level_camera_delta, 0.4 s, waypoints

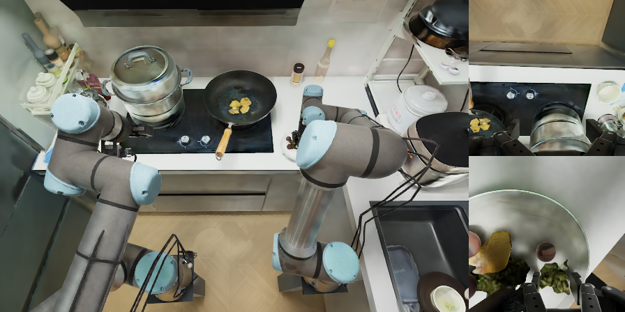R 314 1037 608, 3 93 -36, 64 -30 -70, 44. L -313 655 452, -4 89 46, -100 -2 -5, 88. Camera 1067, 0 87 50, 100 0 0

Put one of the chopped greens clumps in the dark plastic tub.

R495505506509506507501
